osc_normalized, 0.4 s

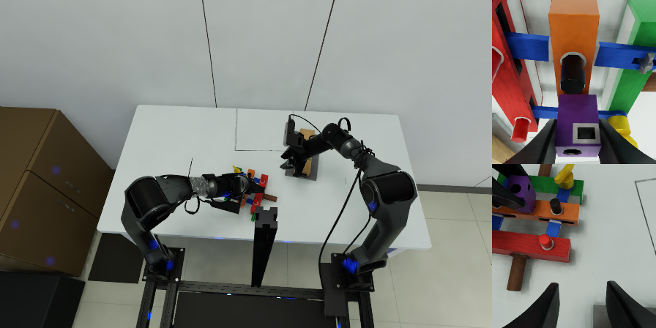R 333 -87 141, 6 57 -82, 99 -11 0, 36. L 267 53 87, 48 -14 -87, 24 97 -2, 30. Camera -179 21 1016, 49 3 -87, 4 -100 -1

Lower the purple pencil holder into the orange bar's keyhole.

[0.000, 0.000, 0.000, 0.000, 0.000, 0.000, 0.26, 0.001, 0.000, -0.001, 0.000, 0.000, 0.000, 1.00]
